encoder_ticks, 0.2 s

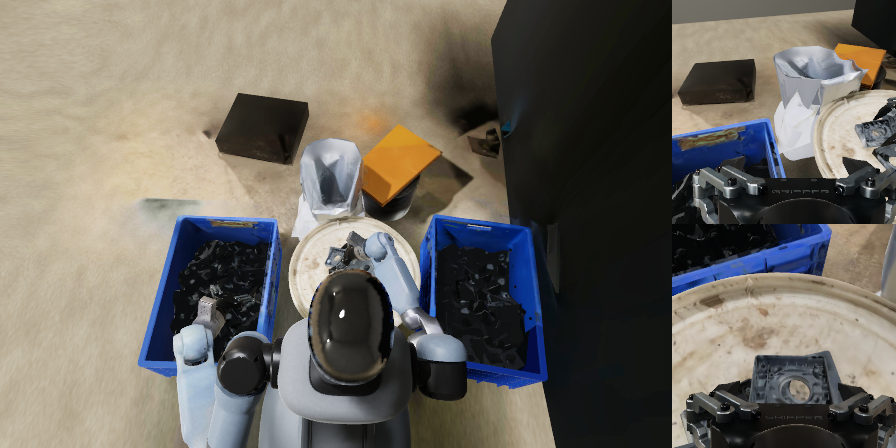R joints -39 82 5 75 -32 -36 -62, 500 21 40, 18 50 -84, 92 -38 -3, 103. L joints 111 -78 -72 -136 -18 32 39, 303 331 275, 80 -21 -57, -26 -96 -1, 103. Camera -129 30 1471, 48 0 -87, 3 -100 2
1601,2983,2106,2898,1681,1636,1342,103,3314,1158,1226,499,1843,2414,2494,103

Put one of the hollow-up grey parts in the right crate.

1600,2982,2105,2898,1681,1634,1342,99,3314,1158,1226,499,1843,2414,2494,103
